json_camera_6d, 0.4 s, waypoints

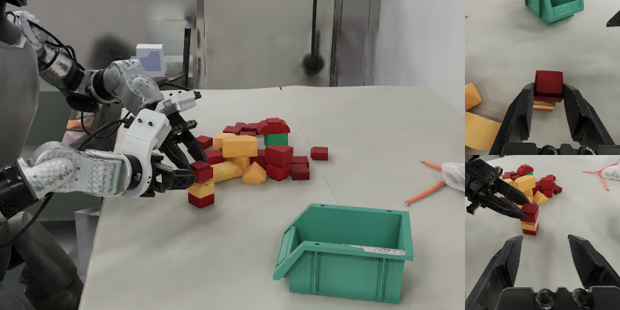R -86 31 995, 53 5 84, 81 24 -53, 51. L -60 16 1096, 60 71 -36, -71 27 -65, 31. Camera 516, 0 -92 -39
{"right": {"position": [-0.086, 0.031, 0.995], "rotation": [0.231, -0.969, -0.086, 0.813, 0.241, -0.530], "gripper": 0.051}, "left": {"position": [-0.060, 0.016, 1.096], "rotation": [0.369, -0.648, -0.666, -0.711, 0.265, -0.651], "gripper": 0.031}}

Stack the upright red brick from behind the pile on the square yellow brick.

{"right": {"position": [-0.086, 0.031, 0.995], "rotation": [0.231, -0.969, -0.084, 0.814, 0.240, -0.529], "gripper": 0.052}, "left": {"position": [-0.058, 0.017, 1.103], "rotation": [0.376, -0.645, -0.665, -0.708, 0.263, -0.655], "gripper": 0.000}}
